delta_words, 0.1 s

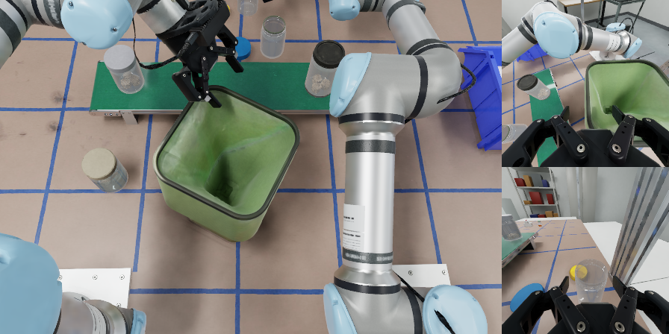R 23 830 912, -88 46 15, 17 0 99, 87. L -24 628 418, 55 79 -28, -45 -1 -89, 88. Camera 926, 2 93 38, 100 -3 0

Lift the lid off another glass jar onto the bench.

R right 13 up 19 near 2 tipaway 0 open 1 L left 4 up 17 away 2 tipaway 0
